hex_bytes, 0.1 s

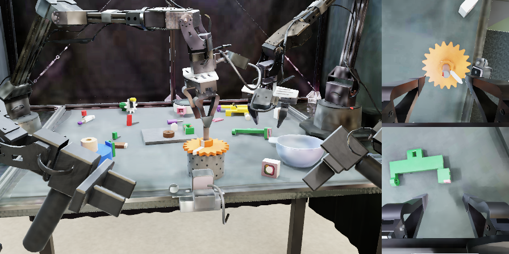R 221 300 1021, 3 98 21, 92 5 -39, 54. L 26 233 806, 14 99 5, 24 2 -97, 61. Camera 369, 0 30 95, 100 0 0

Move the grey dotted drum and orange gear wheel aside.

82B8078107CC8157C32008068017FF800800800000
